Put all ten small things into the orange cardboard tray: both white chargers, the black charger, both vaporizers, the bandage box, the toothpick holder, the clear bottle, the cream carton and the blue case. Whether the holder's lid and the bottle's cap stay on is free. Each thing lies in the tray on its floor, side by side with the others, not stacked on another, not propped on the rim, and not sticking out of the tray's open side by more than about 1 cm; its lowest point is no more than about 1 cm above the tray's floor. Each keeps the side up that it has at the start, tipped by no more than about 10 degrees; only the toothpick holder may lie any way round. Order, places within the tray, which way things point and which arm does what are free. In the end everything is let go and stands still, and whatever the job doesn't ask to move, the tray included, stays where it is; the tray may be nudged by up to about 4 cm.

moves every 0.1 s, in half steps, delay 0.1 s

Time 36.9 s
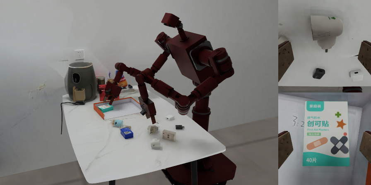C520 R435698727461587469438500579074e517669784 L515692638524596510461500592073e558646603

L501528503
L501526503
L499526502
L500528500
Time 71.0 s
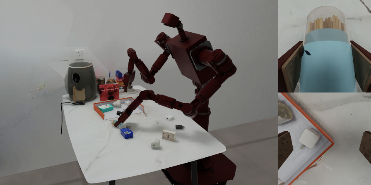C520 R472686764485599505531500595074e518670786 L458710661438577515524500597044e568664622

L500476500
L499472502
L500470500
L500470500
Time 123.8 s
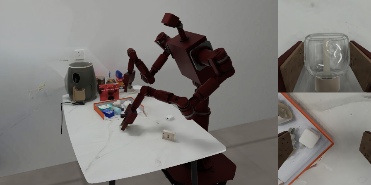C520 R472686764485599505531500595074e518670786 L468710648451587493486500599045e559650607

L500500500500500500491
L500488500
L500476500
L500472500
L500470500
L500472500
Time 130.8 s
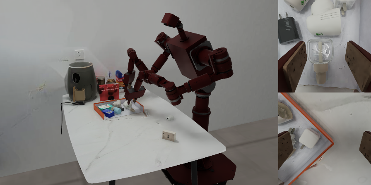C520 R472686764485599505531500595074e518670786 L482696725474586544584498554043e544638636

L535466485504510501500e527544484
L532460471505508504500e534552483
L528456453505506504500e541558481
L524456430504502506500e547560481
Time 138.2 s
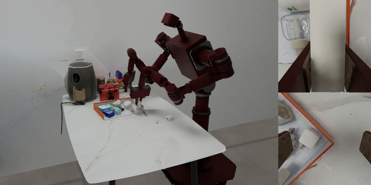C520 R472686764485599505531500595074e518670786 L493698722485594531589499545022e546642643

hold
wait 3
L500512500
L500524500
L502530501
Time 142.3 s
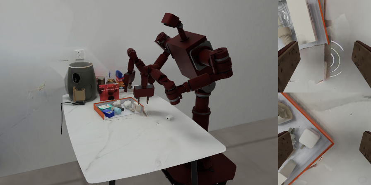C520 R472686764485599505531500595074e518670786 L504695716497595532598496521058e543635632

L571518458502544494500e525536460
L574516455506548496500e529538457
L577514454508548495500e531536456
L577512454508546495500e532536459
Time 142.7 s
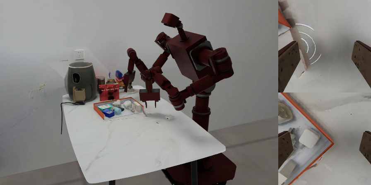C520 R472686764485599505531500595074e518670786 L520698707512594533599493485058e548642623

L575510453510546495500e536534460
L572508454512546496500e535532462
L570504455511544498500e537530464
L566502458511540498500e535526468
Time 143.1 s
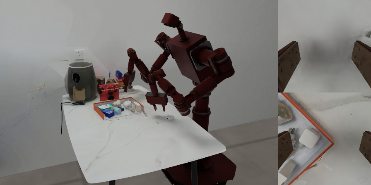C520 R472686764485599505531500595074e518670786 L535700697526591533587493451058e555649615

L559502462513536499500e533522469
L550502467511530500500e530520475
L540500472509524499500e524516481
L530500481507518498500e518510485
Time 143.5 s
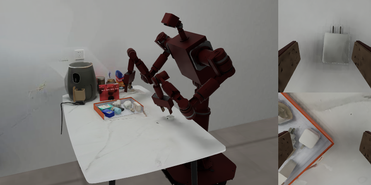C520 R472686764485599505531500595074e518670786 L547700689535588533571498430058e561654610

L517500489504510500500e510506491
L506500496e504502495
hold
hold
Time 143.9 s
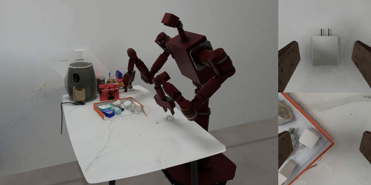C520 R472686764485599505531500595074e518670786 L550700687538587533567500426058e564655608

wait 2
L500512500
L500524500
L500528500
L500520500
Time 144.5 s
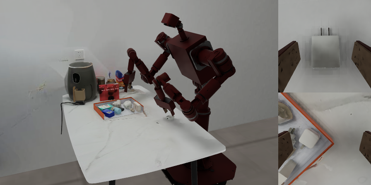C520 R472686764485599505531500595074e518670786 L550702688538586534566500425058e564656608

L500518500
L500524500
L500520500
L500516500
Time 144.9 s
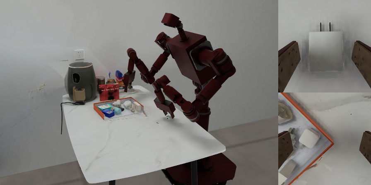C520 R472686764485599505531500595074e518670786 L550707688538586534566500425058e566657608

L499518502
L500512500499500502472
L500502500499500502472
L500500500500500500490
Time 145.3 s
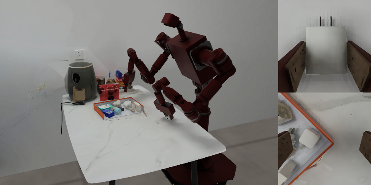C520 R472686764485599505531500595074e518670786 L550710688537587533566500425041e567658609

L500500500500500500490
L500500500500498500490
L500488500
L500476500
L500472500
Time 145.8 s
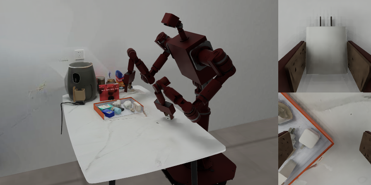C520 R472686764485599505531500595074e518670786 L550709687537587533567500426041e567658608

L500472500
L500472500
L500472500
L500476500
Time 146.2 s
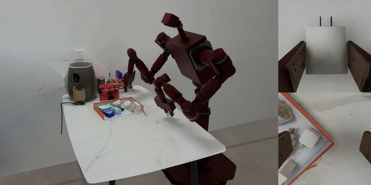C520 R472686764485599505531500595074e518670786 L550702687537587533567500426041e565656608

L500488500
hold
hold
hold
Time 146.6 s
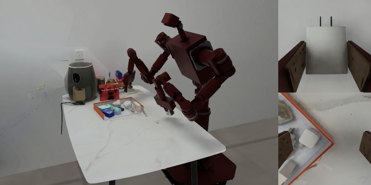C520 R472686764485599505531500595074e518670786 L550701687537587533567500426041e563655609

L487500506500496500490e494498504
L453498519497480503490e486494516
L408496535496460505490e476492530
L371492549496444505490e467486543
L346486554496432505490e461482554
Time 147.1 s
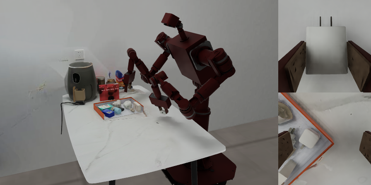C520 R472686764485599505531500595074e518670786 L537700693528588538581500442041e560654612

L329478554498424506490e458478561
L326474551500422504490e459474564
L335472544504424501490e463470567
L350470537506428502490e468472565
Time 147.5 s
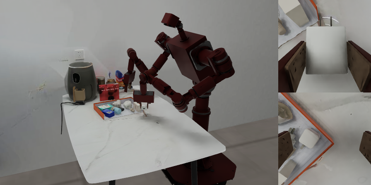C520 R472686764485599505531500595074e518670786 L501696703501589545600501496041e552649625

L372472530506438500490e474472559
L398478522506450500490e479474552
L428484516504462500490e486482539
L459490508502478501490e494490523
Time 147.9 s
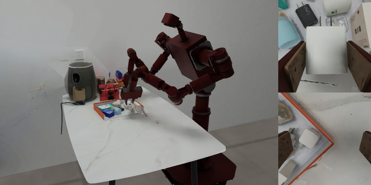C520 R472686764485599505531500595074e518670786 L476691709481587545592500539041e547644636

L483494505502492501490e497496508
hold
hold
hold
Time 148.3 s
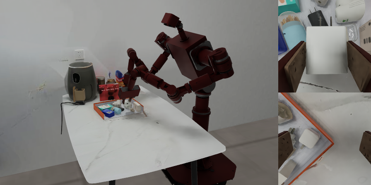C520 R472686764485599505531500595074e518670786 L472690710478587544590500545041e546643639

hold
L500512500
L500524500
L500530500
L501530498e499496485
L501528498e496492482
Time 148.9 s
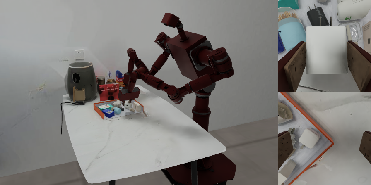C520 R472686764485599505531500595074e518670786 L472694710478587545589499545041e547644639

L498522495
L500522500
L500526500
L502530501e498498493
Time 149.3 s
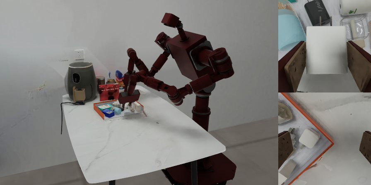C520 R472686764485599505531500595074e518670786 L472699709478587545589500545041e547644637

L500530500e497494490
L497526497
L500520500
L502516501
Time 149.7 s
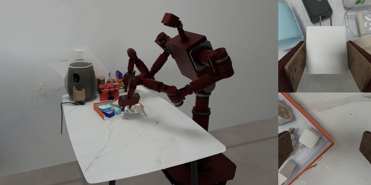C520 R472686764485599505531500595074e518670786 L472705709478587545589500545041e547643636

L500514500
L500510500e495490492
L500508500e491488488
L499504497499500502514
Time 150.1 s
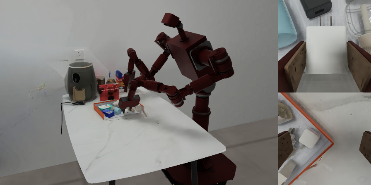C520 R472686764485599505531500595074e518670786 L472708710478587545589499545041e547643636

L500500500500500500512
hold
hold
hold
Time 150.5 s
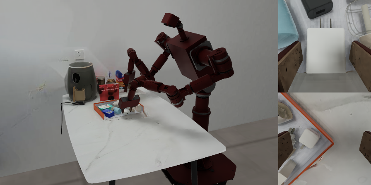C520 R472686764485599505531500595074e518670786 L472708710478587545589500545052e546643636

hold
L500488500
L500476500
L498472499
L499472497
L501472498e488476481
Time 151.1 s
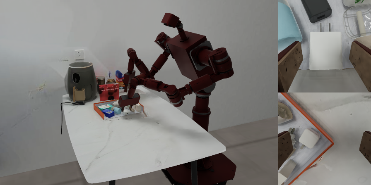C520 R472686764485599505531500595074e518670786 L472704710478587544589500545052e545641635

L500474500e487474483
L498480499499500502521
L498484499500500500521
L500492500500500500505
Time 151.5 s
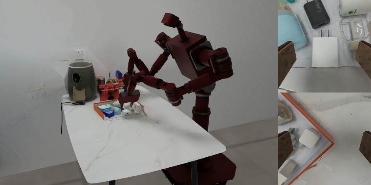C520 R472686764485599505531500595074e518670786 L472699710478587545589500545071e544637632

hold
hold
hold
hold
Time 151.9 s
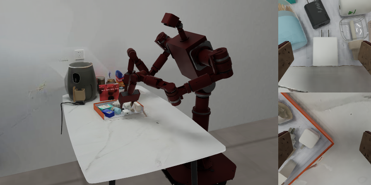C520 R472686764485599505531500595074e518670786 L472698710477587545589500545073e544638631

L508500496499498497500e502504494
L528496482498494493500e509512482
L547492464496488488500e517526466
L560484441492480486500e527534457
L561474420489472490500e535540447
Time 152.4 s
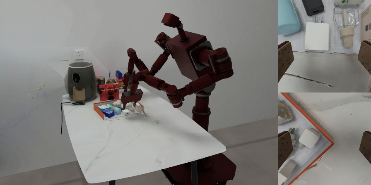C520 R472686764485599505531500595074e518670786 L479697704480589541586495552073e546641627

L555466403489466494500e540540444
L548460394490460498500e542538445
L538460397490460503500e541532453
L529466415494466504500e535526464
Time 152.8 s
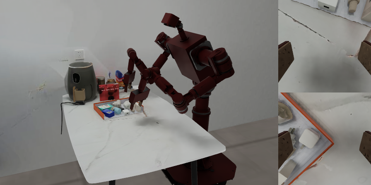C520 R472686764485599505531500595074e518670786 L490689684474592528568497573073e554648616

L518480445497478503500e521516478
L506492477497492501500e507506492
L500498494
hold
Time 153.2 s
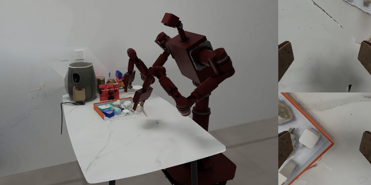C520 R472686764485599505531500595074e518670786 L493685675469593522558500581073e558651612

hold
hold
hold
hold
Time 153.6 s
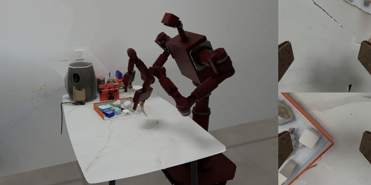C520 R472686764485599505531500595074e518670786 L493685675469593522558500581073e558651612

hold
hold
hold
hold
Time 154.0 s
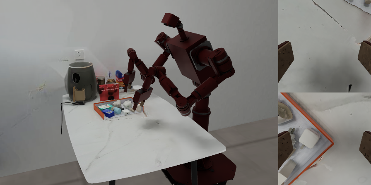C520 R472686764485599505531500595074e518670786 L493685675469593522558500581073e558651612

hold
hold
hold
hold
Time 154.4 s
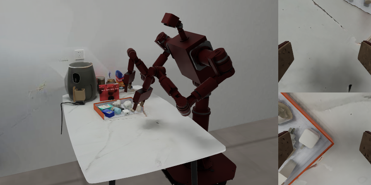C520 R472686764485599505531500595074e518670786 L493685675469593522558500581073e558651612

done
